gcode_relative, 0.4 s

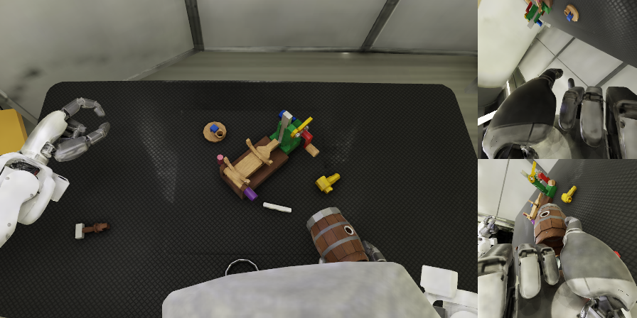R 291 -161 114, 91 34 -23, 35 -94 0, 78, tips -53 -53 202, -50 -145 201, -18 -77 99, 1 -78 93, 19 -85 82. L 545 341 189, 46 -76 -46, 86 50 3, 22, tips -45 82 195, -43 111 195, -21 74 101, -1 77 95, 18 83 84. Camera 176 52 786, 42 0 -91, 1 -100 0

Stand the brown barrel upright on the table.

T1 G91 G1 X-8.2 Y-3.6 Z10.2 A1.1 B-1.4 C0.5 S35.3
T2 G91 G1 X0.0 Y0.0 Z0.0 A0.0 B0.0 C0.0 S24.3
